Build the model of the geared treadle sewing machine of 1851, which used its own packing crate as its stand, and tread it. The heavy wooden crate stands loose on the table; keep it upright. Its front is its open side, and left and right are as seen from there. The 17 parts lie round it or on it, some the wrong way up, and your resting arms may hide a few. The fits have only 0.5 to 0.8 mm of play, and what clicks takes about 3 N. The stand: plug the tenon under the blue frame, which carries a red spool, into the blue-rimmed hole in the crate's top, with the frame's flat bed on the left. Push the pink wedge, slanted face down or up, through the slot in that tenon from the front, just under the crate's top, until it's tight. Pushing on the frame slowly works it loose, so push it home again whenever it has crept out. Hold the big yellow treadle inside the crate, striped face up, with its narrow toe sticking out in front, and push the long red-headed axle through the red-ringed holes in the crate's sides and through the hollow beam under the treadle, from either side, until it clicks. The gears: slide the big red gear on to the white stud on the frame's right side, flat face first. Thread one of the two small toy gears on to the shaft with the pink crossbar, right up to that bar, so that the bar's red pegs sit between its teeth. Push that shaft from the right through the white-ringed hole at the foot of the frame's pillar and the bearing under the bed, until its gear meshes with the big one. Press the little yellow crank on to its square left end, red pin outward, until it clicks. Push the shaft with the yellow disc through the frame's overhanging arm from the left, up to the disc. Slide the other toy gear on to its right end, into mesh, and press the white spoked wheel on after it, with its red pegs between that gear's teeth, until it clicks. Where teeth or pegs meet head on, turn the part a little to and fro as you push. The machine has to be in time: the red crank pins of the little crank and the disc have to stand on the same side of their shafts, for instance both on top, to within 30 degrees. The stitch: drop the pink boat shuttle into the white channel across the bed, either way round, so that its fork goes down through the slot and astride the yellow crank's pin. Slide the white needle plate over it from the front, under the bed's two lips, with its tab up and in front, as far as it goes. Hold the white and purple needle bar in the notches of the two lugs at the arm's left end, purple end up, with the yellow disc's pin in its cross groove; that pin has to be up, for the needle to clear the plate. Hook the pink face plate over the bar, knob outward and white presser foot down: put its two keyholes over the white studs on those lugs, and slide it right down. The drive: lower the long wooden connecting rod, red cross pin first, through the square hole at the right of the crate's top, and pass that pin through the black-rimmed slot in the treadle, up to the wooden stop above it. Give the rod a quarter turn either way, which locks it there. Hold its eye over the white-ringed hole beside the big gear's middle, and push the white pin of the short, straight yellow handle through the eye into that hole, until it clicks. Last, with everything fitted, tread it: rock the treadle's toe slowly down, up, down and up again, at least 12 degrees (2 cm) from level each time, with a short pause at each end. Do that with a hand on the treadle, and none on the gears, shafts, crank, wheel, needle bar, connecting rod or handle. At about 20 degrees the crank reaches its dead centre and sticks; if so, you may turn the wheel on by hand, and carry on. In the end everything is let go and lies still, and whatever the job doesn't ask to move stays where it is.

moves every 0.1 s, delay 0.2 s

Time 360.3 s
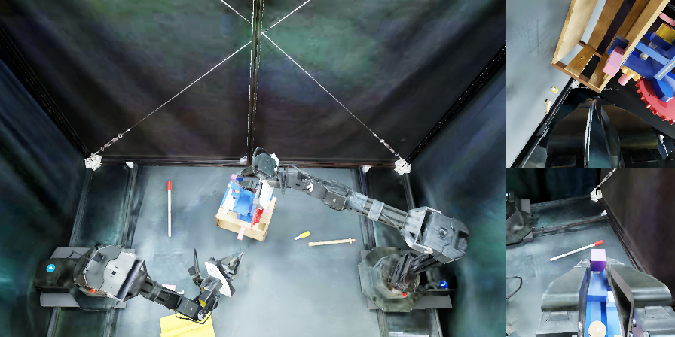C563 R493733361411538525526497596013 L500787321551524582468416544000

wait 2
R499499499
hold
R498499501500504499490
R496499502500508499490
R495497501501509499490
R493496499502508499490
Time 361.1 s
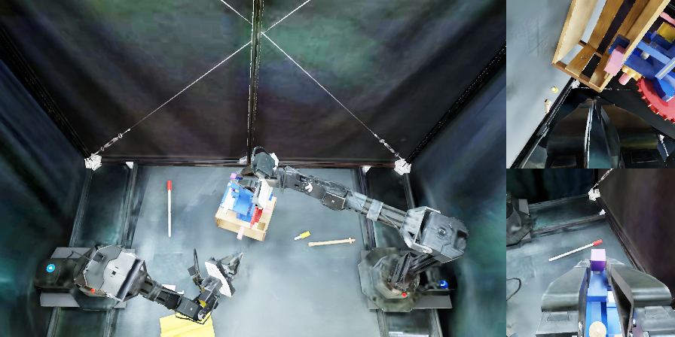C563 R493733362412539528530498595013 L500787321551524582468416544000

R493494499502508499490
R493493500503507499490
R495493499503504499490
R497494498503501500490
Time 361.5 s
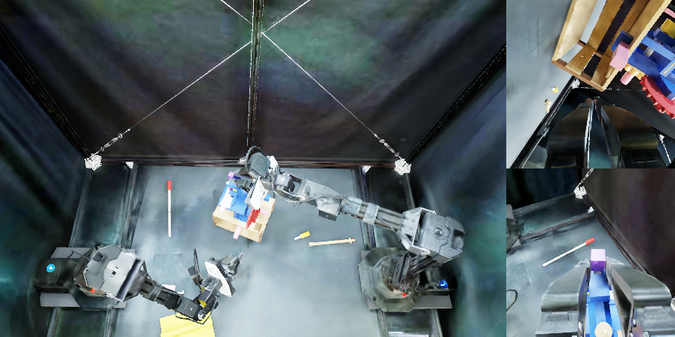C563 R491733362417541538542500591013 L500787321551524582468416544000

R499493499
R499493499
R499493499
R499493499
